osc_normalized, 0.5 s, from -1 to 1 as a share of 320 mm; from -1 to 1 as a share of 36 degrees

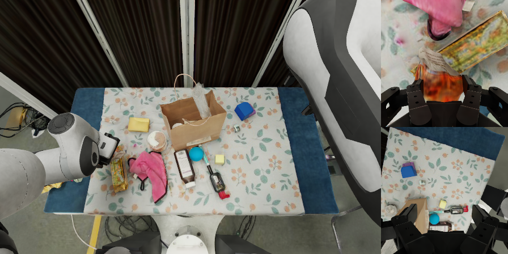R 473 -266 443, -3 -3 -100, -94 -33 3, 80. L 401 334 67, 0 0 -100, -97 26 0, 53. Camera 198 -21 880, 39 3 -92, 4 -100 -1

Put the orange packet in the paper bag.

[-0.001, 0.001, 0.000, 0.009, 0.002, 0.006, -0.89, 0.000, 0.000, 0.000, 0.000, 0.000, 0.000, 0.70]
